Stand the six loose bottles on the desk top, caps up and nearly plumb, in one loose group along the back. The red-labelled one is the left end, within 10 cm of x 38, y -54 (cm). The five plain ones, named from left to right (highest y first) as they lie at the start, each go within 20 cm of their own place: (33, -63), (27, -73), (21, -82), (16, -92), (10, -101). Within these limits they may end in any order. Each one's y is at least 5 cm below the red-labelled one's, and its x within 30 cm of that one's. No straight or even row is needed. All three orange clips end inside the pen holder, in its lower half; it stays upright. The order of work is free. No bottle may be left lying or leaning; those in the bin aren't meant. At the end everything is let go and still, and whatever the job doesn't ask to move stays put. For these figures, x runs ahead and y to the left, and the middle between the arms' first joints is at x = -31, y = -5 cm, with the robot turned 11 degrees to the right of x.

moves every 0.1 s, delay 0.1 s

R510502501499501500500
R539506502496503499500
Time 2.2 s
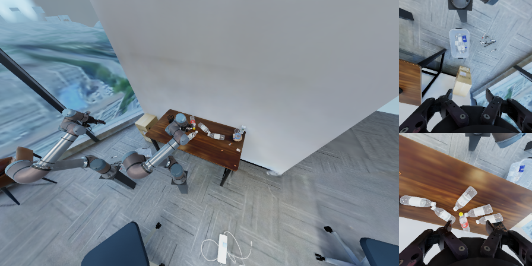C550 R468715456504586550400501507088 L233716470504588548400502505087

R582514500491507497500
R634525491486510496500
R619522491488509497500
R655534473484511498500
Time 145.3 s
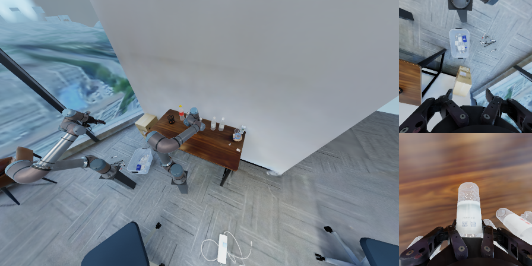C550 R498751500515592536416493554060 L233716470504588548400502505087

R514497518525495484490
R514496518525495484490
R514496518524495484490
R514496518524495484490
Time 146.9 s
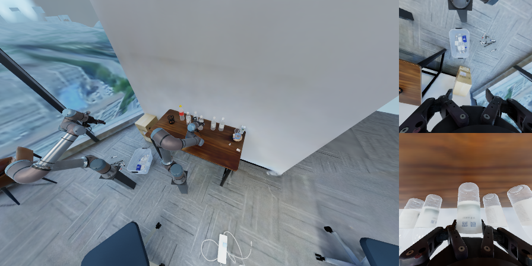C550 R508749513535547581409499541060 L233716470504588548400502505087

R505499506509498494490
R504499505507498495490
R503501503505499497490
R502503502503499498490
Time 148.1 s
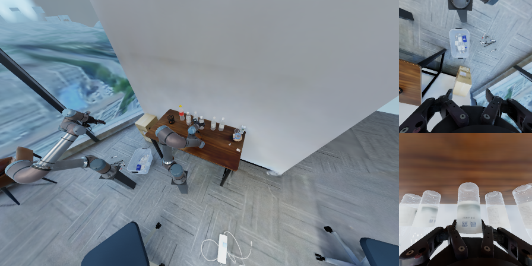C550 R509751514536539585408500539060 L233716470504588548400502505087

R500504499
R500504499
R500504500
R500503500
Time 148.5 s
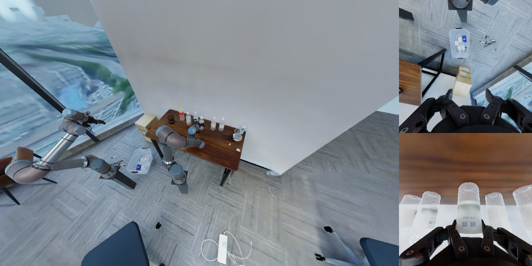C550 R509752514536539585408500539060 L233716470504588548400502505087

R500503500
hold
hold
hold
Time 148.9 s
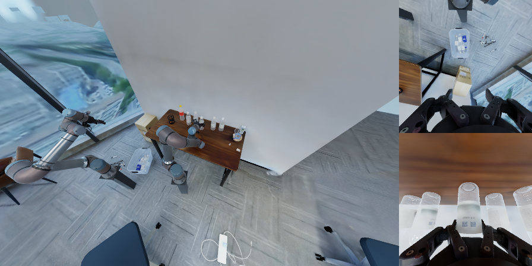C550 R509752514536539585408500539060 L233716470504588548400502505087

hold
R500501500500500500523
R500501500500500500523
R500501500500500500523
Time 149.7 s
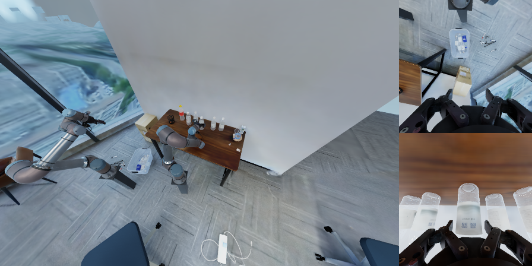C550 R509753514536539585408500539083 L233716470504588548400502505087

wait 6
R496492491
R492485482
R486475468
R481468457
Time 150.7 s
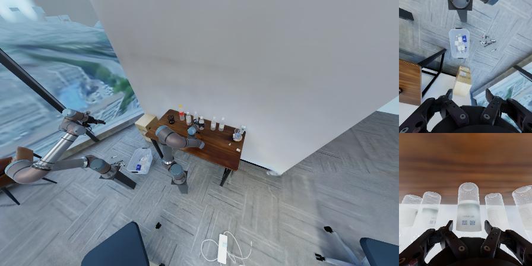C550 R508750512536539585408500539083 L233716470504588548400502505087

R482463459500500500505
R485461465500500500505
R488461472500500500505
R490461477499500501505
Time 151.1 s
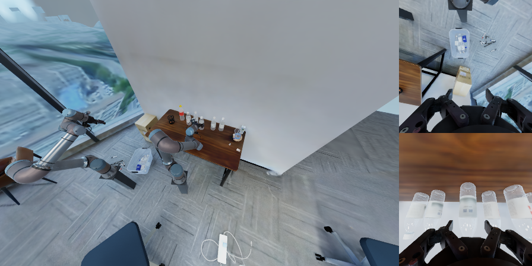C550 R504740502536538585408500539087 L233716470504588548400502505087

R493471484
R495481490
R497488495
R499494498
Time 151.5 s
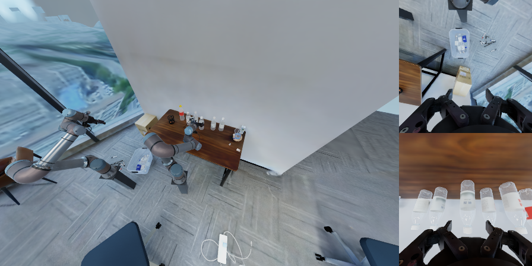C550 R502734499536539585408500539088 L233716470504588548400502505087

R500498499
hold
hold
hold
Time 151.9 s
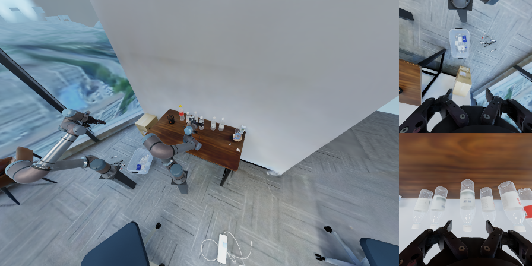C550 R502734498536540585408500539088 L233716470504588548400502505087

hold
hold
hold
hold
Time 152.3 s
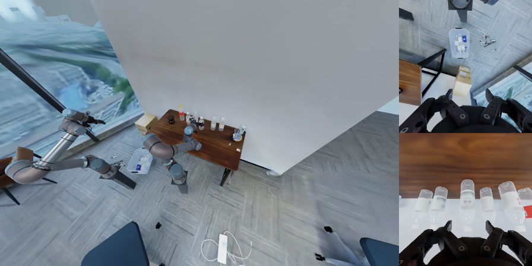C550 R502734498536540585408500539088 L233716470504588548400502505087

hold
hold
hold
hold
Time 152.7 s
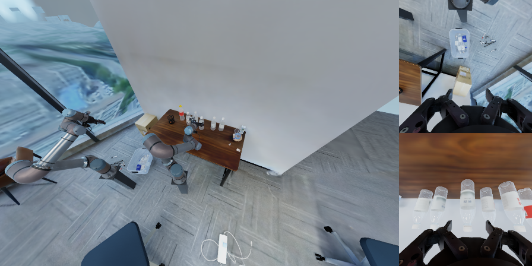C550 R502734499536540585408500539088 L233716470504588548400502505087

hold
hold
hold
hold
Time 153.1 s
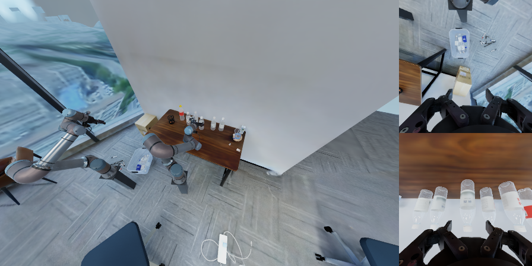C550 R502734499536540585408500539088 L233716470504588548400502505087

done
